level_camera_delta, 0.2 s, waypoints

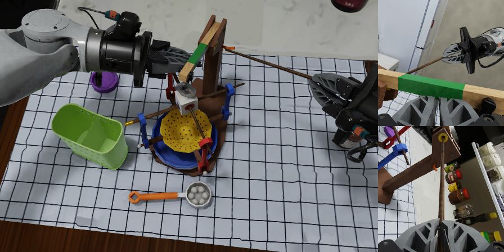R 235 532 335, -54 35 77, 22 -82 53, 5. L 9 517 363, 99 12 -8, -3 -33 -94, 0. Camera 806, 0 91 42, 100 0 0

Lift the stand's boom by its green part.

R500500500500500500495 L501493501500500500500
